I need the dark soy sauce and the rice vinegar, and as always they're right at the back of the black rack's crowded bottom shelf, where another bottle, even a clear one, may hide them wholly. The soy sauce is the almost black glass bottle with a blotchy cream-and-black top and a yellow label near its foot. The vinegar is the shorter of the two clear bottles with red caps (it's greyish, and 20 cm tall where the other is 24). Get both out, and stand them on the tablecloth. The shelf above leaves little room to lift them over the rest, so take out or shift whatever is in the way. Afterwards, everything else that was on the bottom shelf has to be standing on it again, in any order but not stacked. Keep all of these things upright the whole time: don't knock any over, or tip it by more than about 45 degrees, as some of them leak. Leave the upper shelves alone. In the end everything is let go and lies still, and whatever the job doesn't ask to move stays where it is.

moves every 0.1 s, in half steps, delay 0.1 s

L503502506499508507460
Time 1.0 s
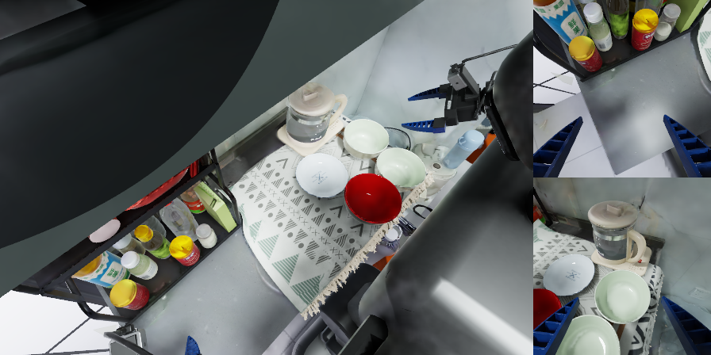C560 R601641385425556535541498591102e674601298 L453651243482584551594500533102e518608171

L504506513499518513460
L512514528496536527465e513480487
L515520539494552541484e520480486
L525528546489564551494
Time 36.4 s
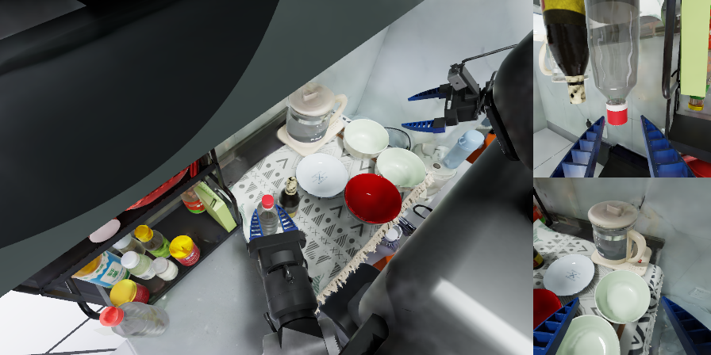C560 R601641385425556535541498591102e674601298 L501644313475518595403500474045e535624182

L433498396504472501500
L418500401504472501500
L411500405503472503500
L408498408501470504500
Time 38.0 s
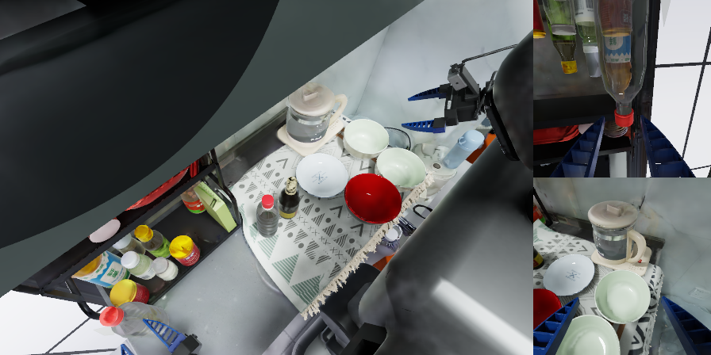C560 R601641385425556535541498591102e674601298 L441640252419505559441500419045e549612175

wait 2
L490500507
L482500513501502501500
L464498526500506503500
L448498536499508501500
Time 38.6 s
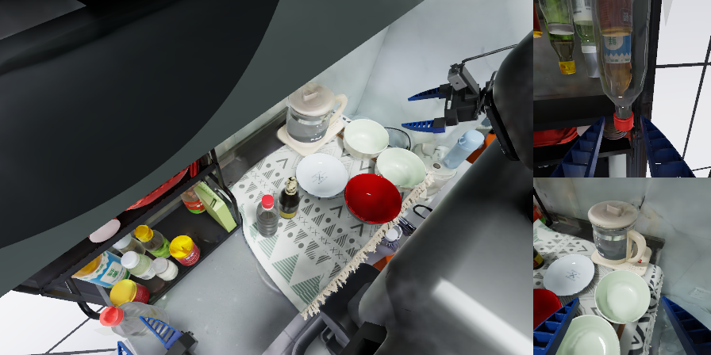C560 R601641385425556535541498591102e674601298 L438640254420505559440500420045e546614176

L458492532
L472492523
L486496512
L494498503
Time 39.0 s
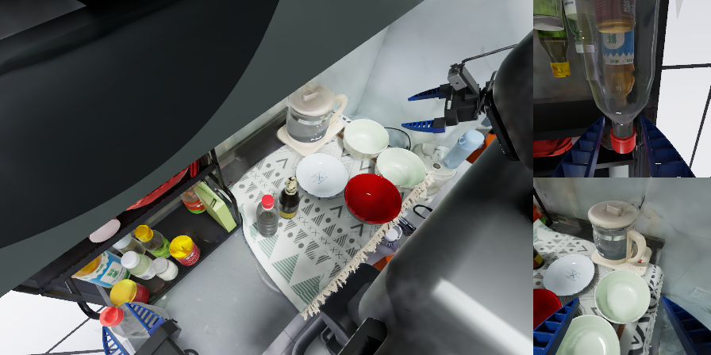C560 R601641385425556535541498591102e674601298 L431639259421505562438500421045e538618177

hold
hold
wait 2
L500500500500502500468
L500498500500502500468
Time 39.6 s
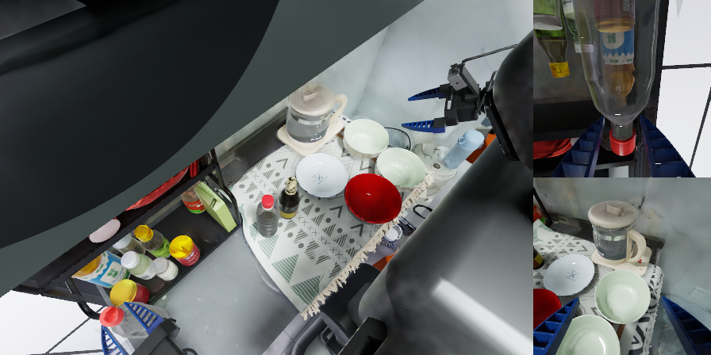C560 R601641385425556535541498591102e674601298 L431639259422505562438500421039e537619178

L500500500500500500481
L501500499500500500485
L501494499500500500485
L500486500500500500485
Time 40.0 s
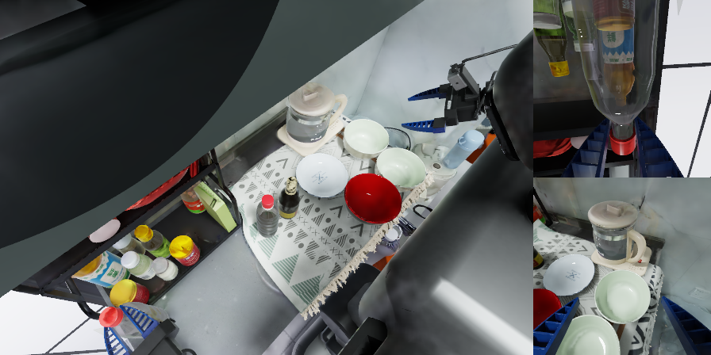C560 R601641385425556535541498591102e674601298 L431639259422504562438500422029e537619177

L500478500
L500470500
L499474501
L499482501
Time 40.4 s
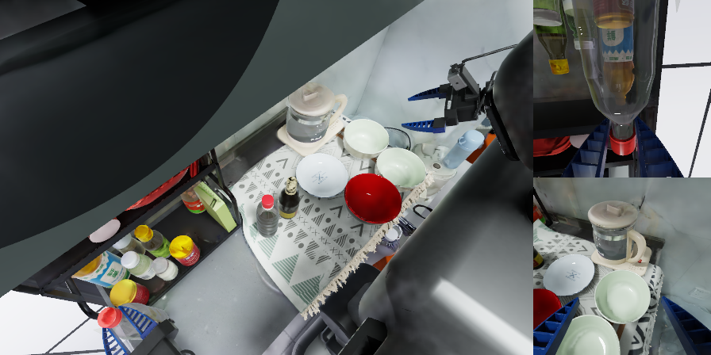C560 R601641385425556535541498591102e674601298 L431637259422506562438500422029e538618177

L500488503
L500488503
L500488503
L500488503
L499490501
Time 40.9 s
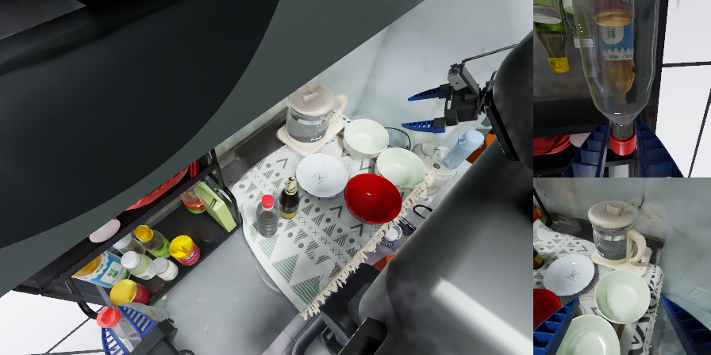C560 R601641385425556535541498591102e674601298 L431636259422506562438500422029e538618177

L499494501
hold
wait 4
L514496508500502500490
L526494517500504500490
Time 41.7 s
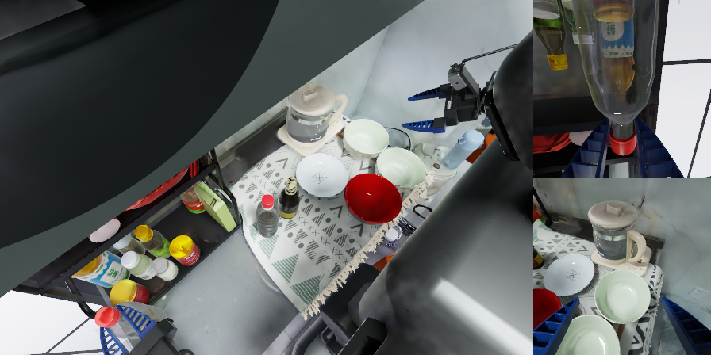C560 R601641385425556535541498591102e674601298 L431635259422505562438500422029e538618177

L556492537499508499490
L580490555499512499490
L597486575501514499490
L602488585499516499490
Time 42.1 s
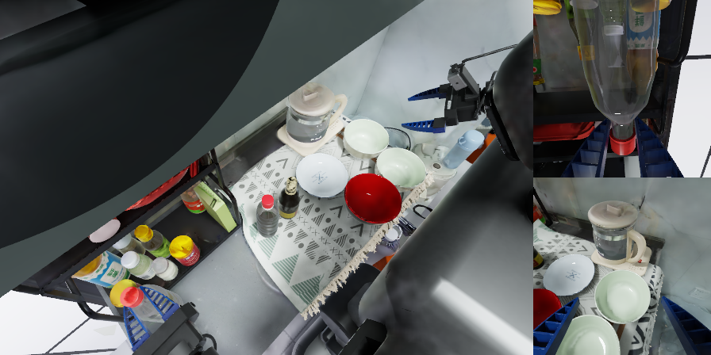C560 R601641385425556535541498591102e674601298 L441632267425504566434500425029e543617177

L596488596500516497490
L589488603501516499490
L564494612501518499490
L543498617501518499490
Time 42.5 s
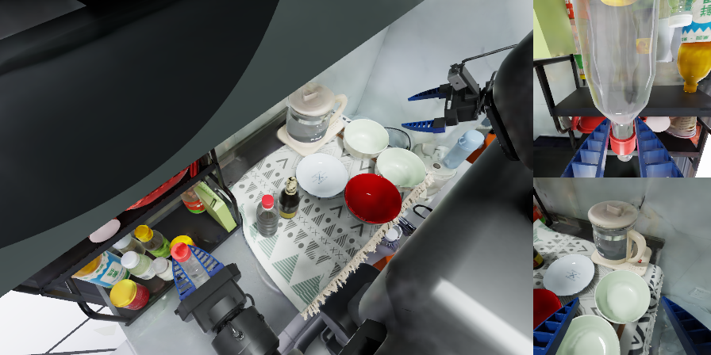C560 R601641385425556535541498591102e674601298 L462630289434505575425499434029e550623186

L504508607503516500490
L476520597501514499490
L462524574500510500490
L460524556500508500490
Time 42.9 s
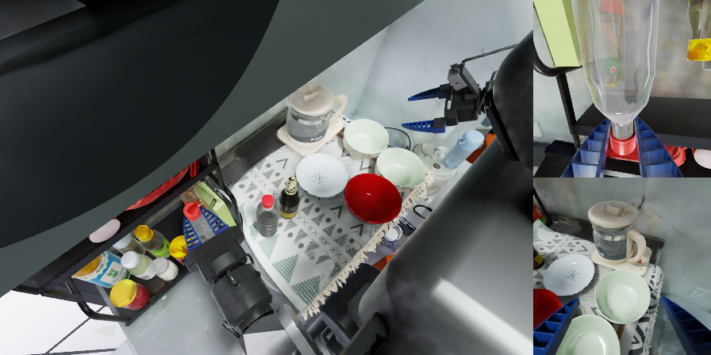C560 R601641385425556535541498591102e674601298 L461632309443505582418500443029e542635197

L474526530
L489522514
L499516507
L503508506e489498495
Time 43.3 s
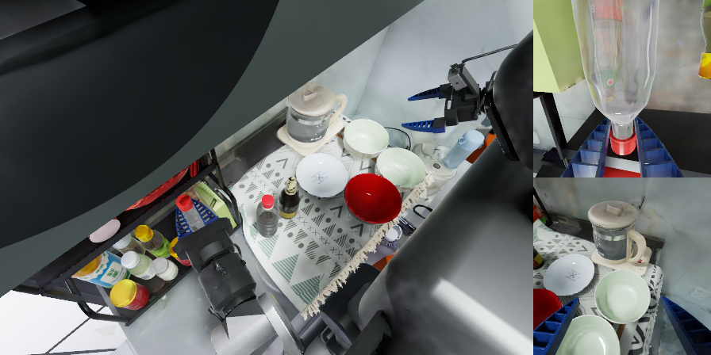C560 R601641385425556535541498591102e674601298 L456636314444505583417500444029e533638201

L503502503e490498493
L503504503
L503504503
L503504503
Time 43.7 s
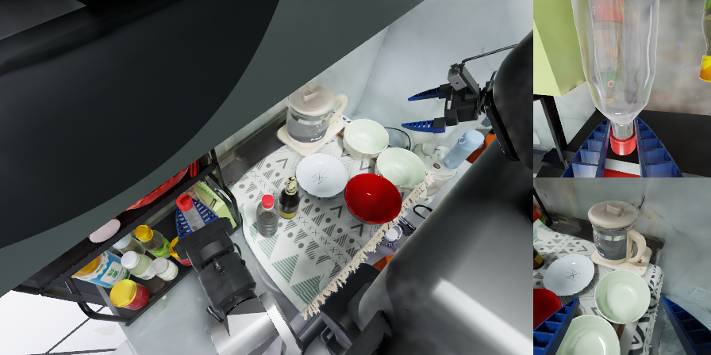C560 R601641385425556535541498591102e674601298 L456637314445505583417500444029e532638201

hold
hold
hold
L500502500500502500515
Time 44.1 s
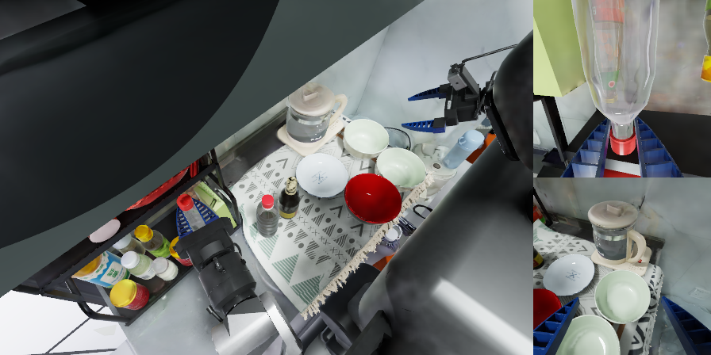C560 R601641385425556535541498591102e674601298 L457637315445505583417500445029e532638201

L500502500500502500515
L510504484500500500512
L521506470
L541500434
